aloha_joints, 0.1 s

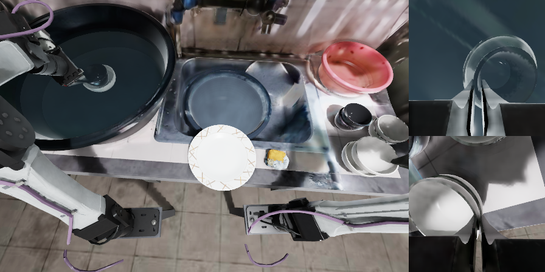R joints -76 115 93 -63 -28 -39, 147 -578 288, 47 4 -88, -50 -81 -31, 4. L joints 26 116 88 -21 8 -12, 473 422 283, 64 15 -76, 49 -84 24, 8. Camera 42 4 752, 39 -2 -92, -2 -100 2
[0.446, 2.028, 1.528, -0.367, 0.138, -0.215, 0.09, -1.332, 2.002, 1.624, -1.107, -0.490, -0.688, 0.05]

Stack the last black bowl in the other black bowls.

[0.443, 2.044, 1.540, -0.364, 0.137, -0.226, 0.08, -1.330, 2.017, 1.589, -1.058, -0.482, -0.677, 0.00]
